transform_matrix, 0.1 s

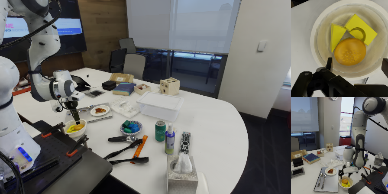R 341 179 86, 0 0 -100, 37 93 1, 84. Camera -61 -624 649, 75 48 -46, 52 -85 -2
matrix: -0.928 0.372 0.004 0.341 0.372 0.928 0.005 0.179 -0.002 0.006 -1.000 0.086; gripper: 0.084

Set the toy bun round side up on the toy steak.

matrix: -0.929 0.371 0.001 0.340 0.371 0.929 0.002 0.179 0.000 0.002 -1.000 0.084
